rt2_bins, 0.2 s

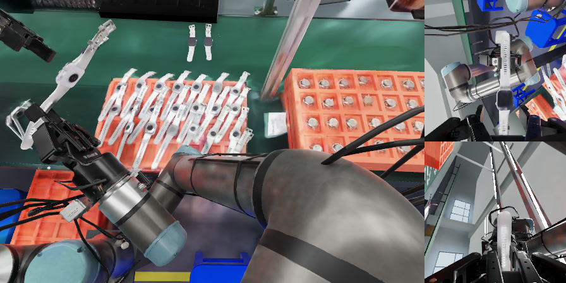R 253 280 399, 64 66 39, -47 -6 88, 21. L 335 276 458, -50 -80 -33, 48 6 -87, 59. Camera 75 -5 710, 39 1 -92, 1 -100 -1

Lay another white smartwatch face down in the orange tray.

0 128 128 128 128 128 128 255 128 128 128 128 128 128 85
